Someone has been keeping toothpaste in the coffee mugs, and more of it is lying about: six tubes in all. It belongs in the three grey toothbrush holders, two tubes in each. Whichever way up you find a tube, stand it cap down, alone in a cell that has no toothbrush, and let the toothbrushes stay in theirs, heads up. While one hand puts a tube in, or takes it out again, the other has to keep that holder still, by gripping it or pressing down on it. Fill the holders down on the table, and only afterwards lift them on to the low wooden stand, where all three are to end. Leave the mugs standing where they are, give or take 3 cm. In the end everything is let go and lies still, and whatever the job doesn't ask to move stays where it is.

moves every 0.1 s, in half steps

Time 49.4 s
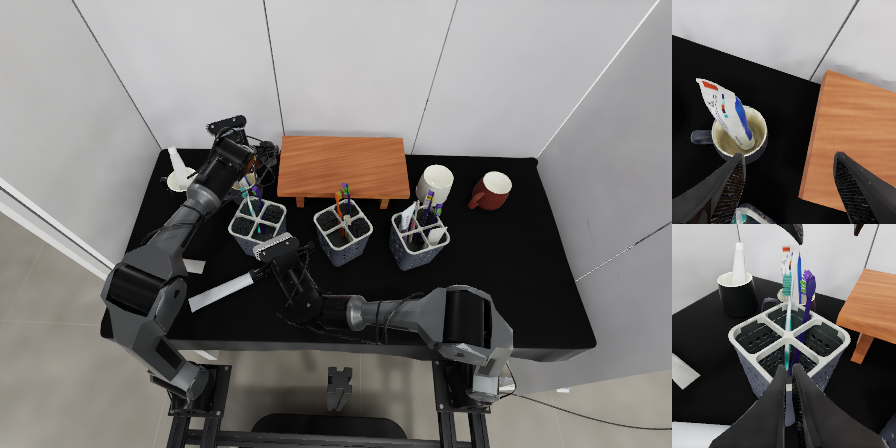C560 R466677344456533583588499547003 L452664390494578563594483530063

R483508520 L420472521500454513500
R486498505 L445468514504470508500
R487494500503494500500 L454472516507476508500
R487494498503494500500 L461474519509480504500
R487496498503494500500 L462476521509478504500
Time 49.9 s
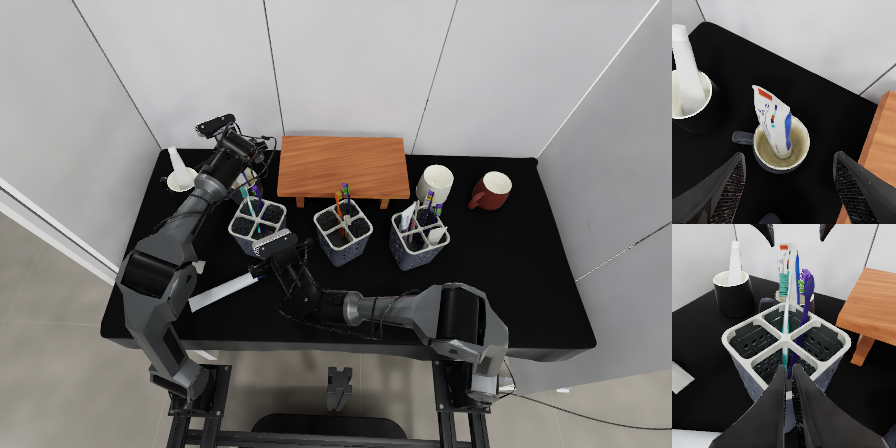C560 R466677346456533583588498548003 L441668392476580555587493549063

R490498500 L467474521510482503500
R494498501 L477472521513490502500
L486470519514496501500
L490468520514498501500
L493470522514500501500
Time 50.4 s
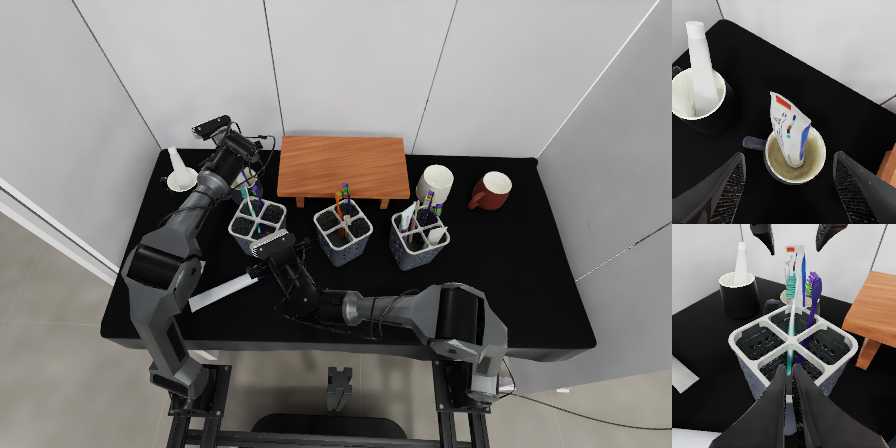C560 R464677346454533582587498549003 L437672393470580552583496555063

L495472524516500499500
L495472524516502499500
L496470522516502499500
L499466519516502499500
L500462517516502499500
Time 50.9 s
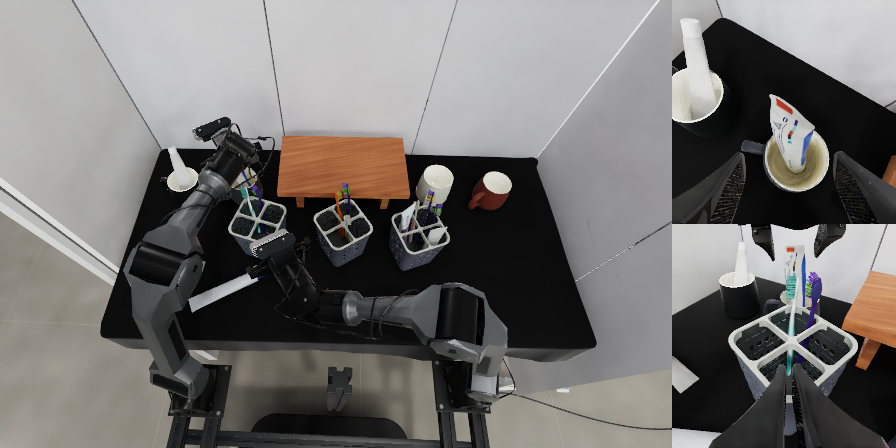C560 R464677346454533582587498549003 L436674395470580552583496555063

L501458516514502498500
L499456514514502498500
L499456514516502499500
L502454514516502499500
L503458512514502498500
